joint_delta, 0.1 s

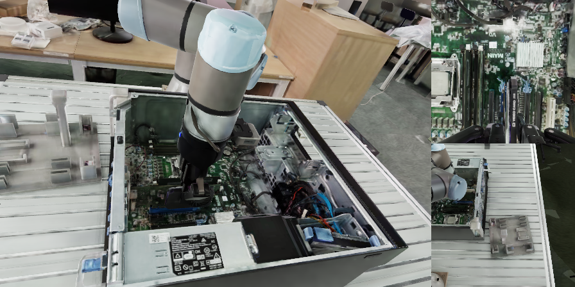R joints 63 -84 121 -128 -92 64, 462 -97 90, 0 -4 -100, 100 -1 0, 17. Camera 763 -214 491, -70 34 -63, 25 94 23

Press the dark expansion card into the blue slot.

R500505502492500500484
